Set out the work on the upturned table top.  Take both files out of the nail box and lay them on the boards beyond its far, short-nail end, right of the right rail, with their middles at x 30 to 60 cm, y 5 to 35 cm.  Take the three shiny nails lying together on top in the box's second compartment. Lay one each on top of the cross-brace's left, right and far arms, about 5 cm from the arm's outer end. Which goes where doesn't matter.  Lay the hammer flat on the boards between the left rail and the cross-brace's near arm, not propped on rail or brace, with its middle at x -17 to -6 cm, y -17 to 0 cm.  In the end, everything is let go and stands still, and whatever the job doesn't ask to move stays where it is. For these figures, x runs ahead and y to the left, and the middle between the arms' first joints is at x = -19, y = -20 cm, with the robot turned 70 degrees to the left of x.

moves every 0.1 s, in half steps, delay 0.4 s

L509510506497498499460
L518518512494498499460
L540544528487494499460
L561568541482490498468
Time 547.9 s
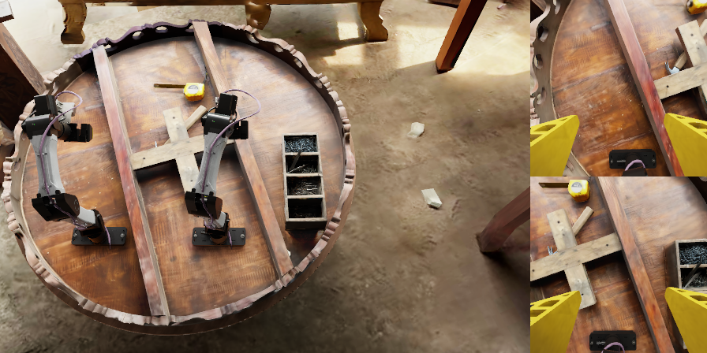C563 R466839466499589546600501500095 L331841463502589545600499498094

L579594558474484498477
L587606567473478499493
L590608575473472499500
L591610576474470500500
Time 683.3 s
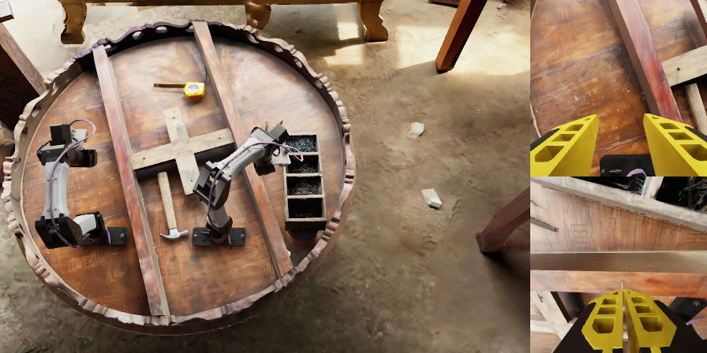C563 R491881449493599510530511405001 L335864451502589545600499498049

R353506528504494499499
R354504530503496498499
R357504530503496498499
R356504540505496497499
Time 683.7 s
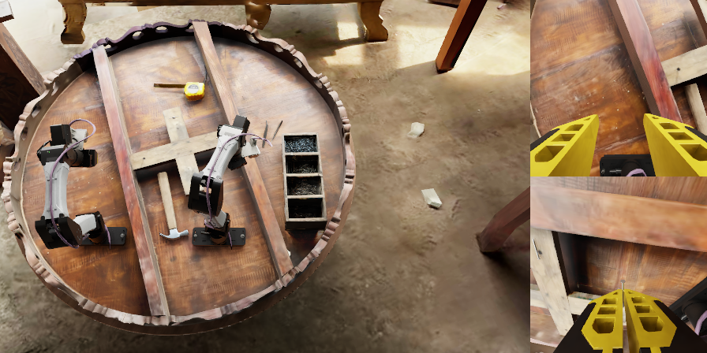C563 R464881454490599509545513412001 L335864451502589545600499498049

R356500547508494497499
R353498550509494499499
R353498550509492499499
R351498546509490499499
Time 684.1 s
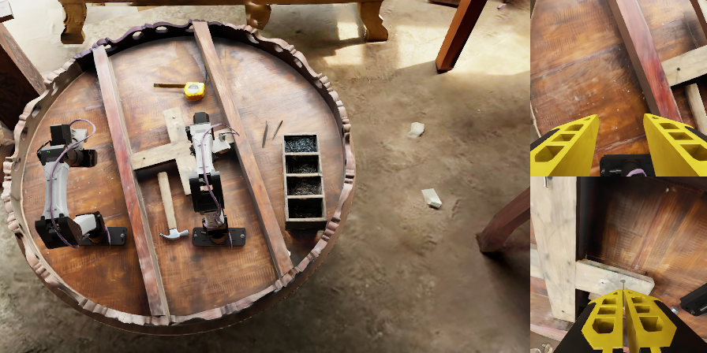C563 R438882457488599506557512419001 L335864451502589545600499498049

R350498545509490499499
R359506541509490499499
R368514537506490498499
R403540528505496497499
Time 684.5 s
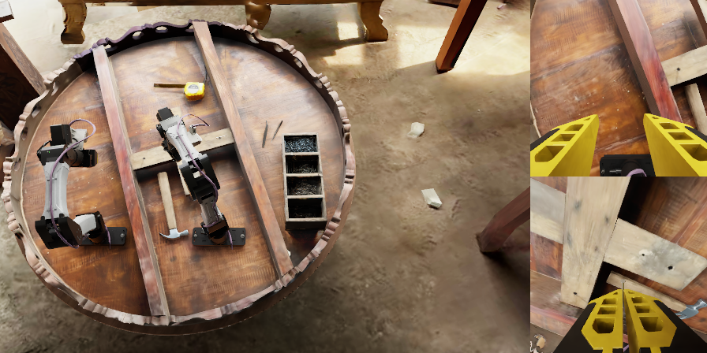C563 R412882463488599506566513426001 L335864451502589545600499498049

R431562522
R466568513504504495499
R477562515505506497499
R488552515506506498499
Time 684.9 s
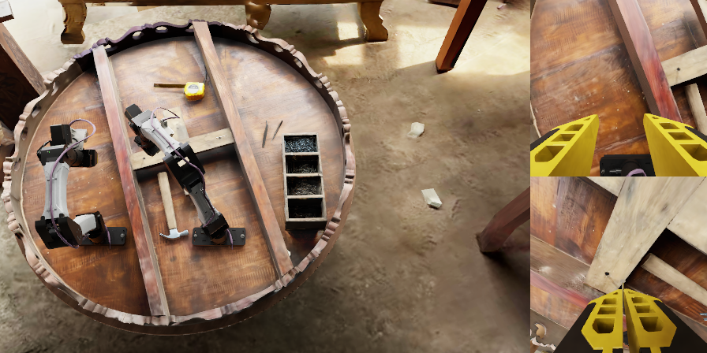C563 R387883469485599508573516434001 L335864451502589545600499498049

R495548511505504497499
R499544506505504497499
R501538504505504497499
R501532502
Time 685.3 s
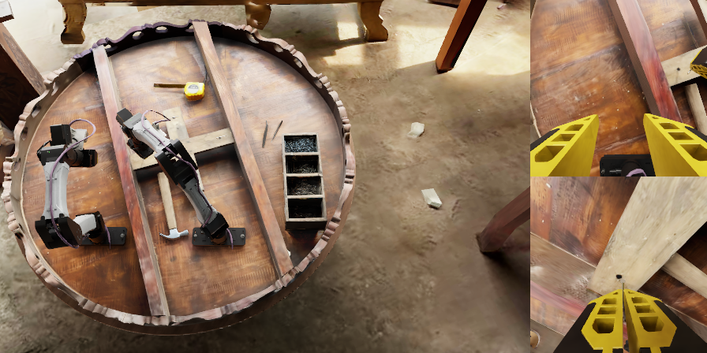C563 R380891470486599507574515435001 L335864451502589545600499498049

R499526503
R499520503
R501518502
R504520499
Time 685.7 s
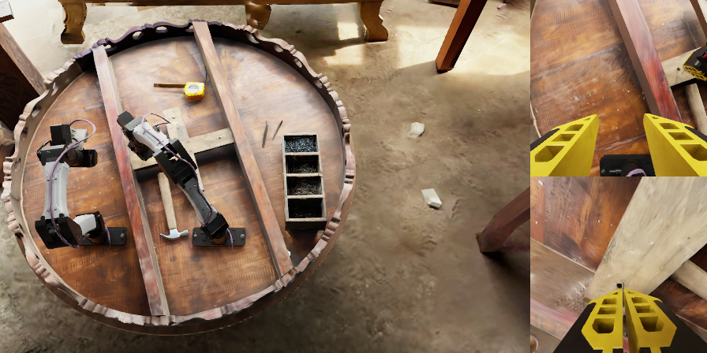C563 R380896471486599507574516434001 L335864451502589545600499498049

R504520499501502494499
R504520499501502494499
R506518498501502494499
R506518498501502494499
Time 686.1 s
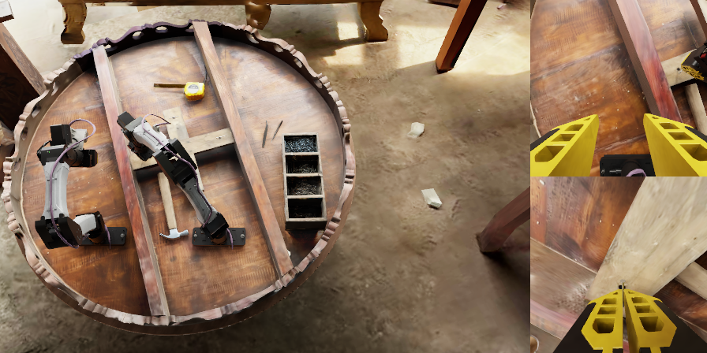C563 R379896471485598508573517434001 L335864451502589545600499498049

R504518499501502494499
R504518499501504494499
R504518499501504494499
R504518499501502494499
R504518499501502494499
R504518499501502494499
R504518499501502494499
R504518499501502494499
R504518499501502494499
R504518499501502494499
R506518498501502494499
R504518499
R503512498
R503508501
R503506501
R502506499
R502506499
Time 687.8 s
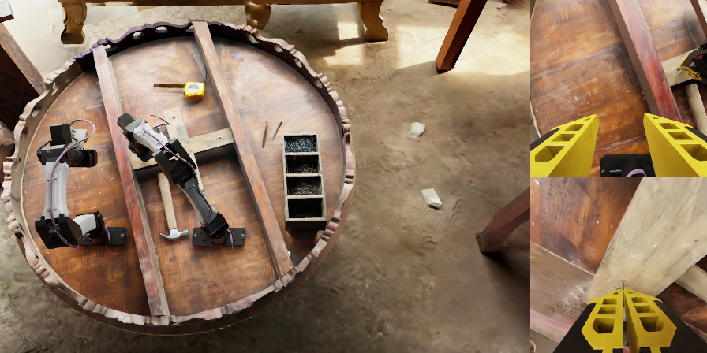C563 R380898471486599508574516434001 L335864451502589545600499498049

R502506499
R502506499499502498514
R502506499499502498509
R502506499501502497506
R502504499
R502504499
R502504499
R502504499
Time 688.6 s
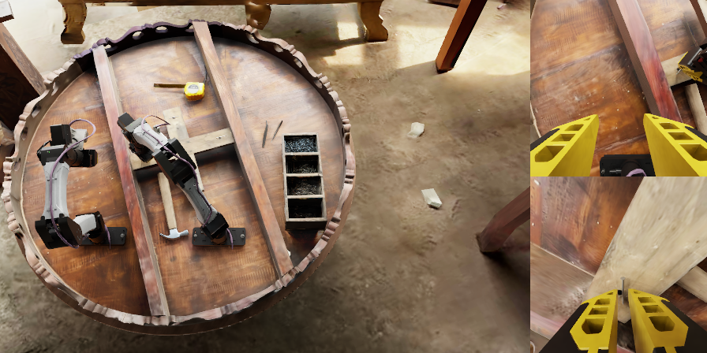C563 R380898471486599509574516434011 L335864451502589545600499498049

R502504499
R503504501
R503504501
hold
hold
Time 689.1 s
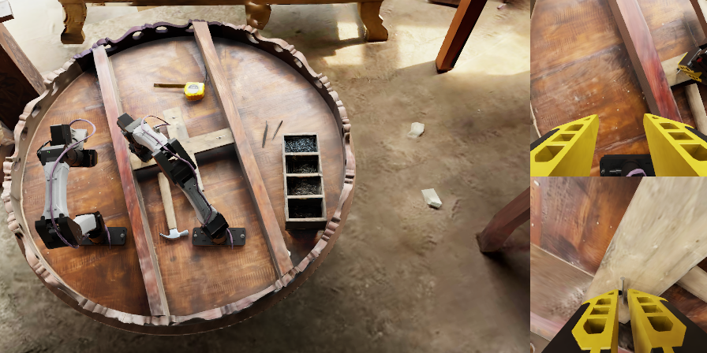C563 R380898471487599509574516434010 L335864451502589545600499498049

R502496499
R500490500
R500466500
R500442500
R512404499505496497540
R526378495509490492540
R565376479519476478540
R598374466529462468540
